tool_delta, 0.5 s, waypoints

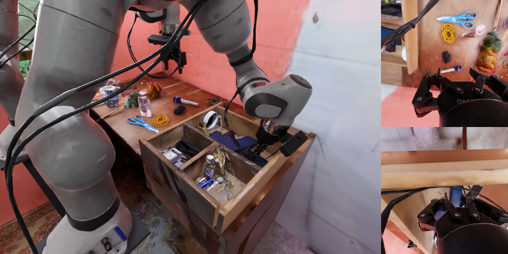R 252 513 534, -14 98 15, -76 0 -65, 43. L -83 304 931, 0 100 1, -80 0 61, 88. Camera 538, 0 57 82, 100 -1 0

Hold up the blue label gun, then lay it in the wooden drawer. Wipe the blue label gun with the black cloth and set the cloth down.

R500500501500500500499 L503500499500500500500
